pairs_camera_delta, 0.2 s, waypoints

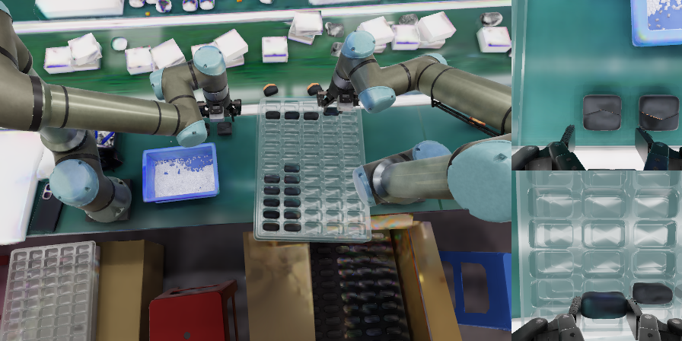R 260 -208 1060, 1 32 95, -100 -3 2, 51. L -115 -180 1083, 1 32 95, -100 5 -1, 67. Camera 1022, -1 -32 -95

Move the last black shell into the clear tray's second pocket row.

R: position x=+0 y=+5 z=+9 rotation rx=+0.0 ry=+0.1 rz=+0.1 grip=-40 | L: position x=+0 y=+0 z=+0 grip=-1
